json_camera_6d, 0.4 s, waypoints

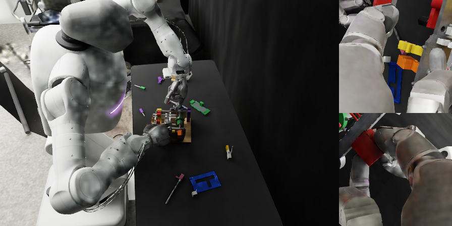R -38 59 1153, 6 -15 99, -100 -4 6, 17, tips -43 -82 195, -41 -106 195, -24 -78 97, -5 -82 91, 16 -87 80. L -5 -41 1231, -67 72 -18, 43 57 70, 47, tips -50 67 199, -48 123 199, -25 77 99, -5 79 94, 14 83 85. Camera 1058, 0 -69 -73
{"right": {"position": [-0.038, 0.059, 1.153], "rotation": [-0.027, 0.988, 0.150, -0.998, -0.036, 0.057], "gripper": 0.017, "thumb": [-0.043, -0.082, 0.195], "index": [-0.041, -0.106, 0.195], "middle": [-0.024, -0.078, 0.097], "ring": [-0.005, -0.082, 0.091], "little": [0.016, -0.087, 0.080]}, "left": {"position": [-0.005, -0.041, 1.231], "rotation": [-0.606, -0.390, 0.694, 0.430, 0.573, 0.698], "gripper": 0.047, "thumb": [-0.050, 0.067, 0.199], "index": [-0.048, 0.123, 0.199], "middle": [-0.025, 0.077, 0.099], "ring": [-0.005, 0.079, 0.094], "little": [0.014, 0.083, 0.085]}}

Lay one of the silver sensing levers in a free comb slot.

{"right": {"position": [-0.050, 0.044, 1.194], "rotation": [-0.014, 0.989, 0.146, -0.999, -0.021, 0.043], "gripper": 0.000, "thumb": [-0.043, -0.082, 0.195], "index": [-0.041, -0.106, 0.196], "middle": [-0.024, -0.078, 0.097], "ring": [-0.005, -0.082, 0.091], "little": [0.016, -0.087, 0.080]}, "left": {"position": [-0.005, -0.041, 1.231], "rotation": [-0.605, -0.390, 0.694, 0.430, 0.574, 0.697], "gripper": 0.050, "thumb": [-0.050, 0.067, 0.199], "index": [-0.048, 0.123, 0.199], "middle": [-0.025, 0.077, 0.099], "ring": [-0.005, 0.079, 0.094], "little": [0.014, 0.083, 0.085]}}
